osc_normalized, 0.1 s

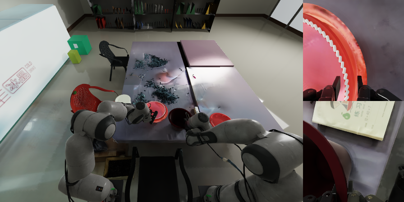R 480 -212 114, 31 10 -95, -90 -29 -33, 17. L 595 110 69, 31 -15 -94, -83 43 -35, 31. Camera -73 58 1096, 65 3 -76, 4 -100 0

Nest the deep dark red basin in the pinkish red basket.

[0.000, 0.000, 0.064, 0.000, 0.000, 0.000, 0.99, 0.019, 0.069, 0.130, -0.054, 0.050, 0.187, 0.30]
